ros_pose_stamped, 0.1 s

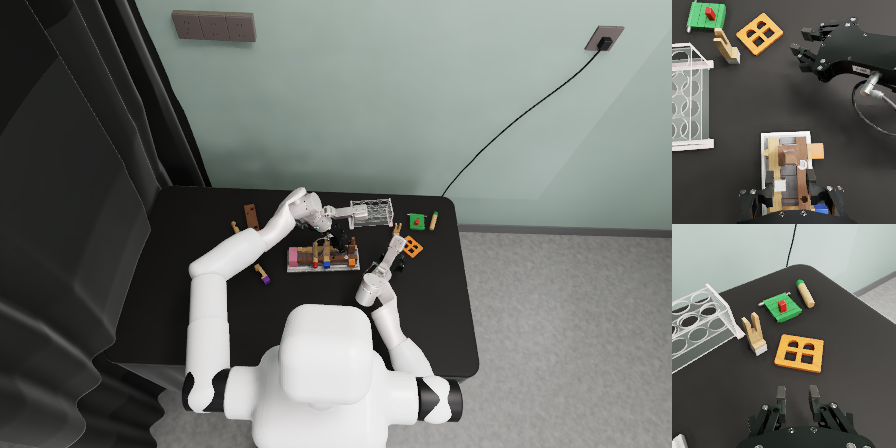R 515 -237 85, 74 -45 -50, -52 -85 0, 24. L 530 -48 139, 5 -50 -87, -100 -9 0, 33. Camera -137 -11 1309, 53 0 -85, 3 -100 3
right_pose: {position: {x: 0.5146, y: -0.2373, z: 0.0845}, orientation: {x: 0.832, y: -0.234, z: 0.484, w: 0.136}}
right_gripper: {position: 0.0237}
left_pose: {position: {x: 0.5303, y: -0.0476, z: 0.1391}, orientation: {x: 0.713, y: -0.651, z: 0.191, w: 0.175}}
left_gripper: {position: 0.0335}

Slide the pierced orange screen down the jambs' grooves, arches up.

right_pose: {position: {x: 0.5262, y: -0.2607, z: 0.0667}, orientation: {x: 0.823, y: -0.275, z: 0.472, w: 0.156}}
right_gripper: {position: 0.0235}
left_pose: {position: {x: 0.5303, y: -0.0475, z: 0.1391}, orientation: {x: 0.714, y: -0.651, z: 0.192, w: 0.175}}
left_gripper: {position: 0.0336}
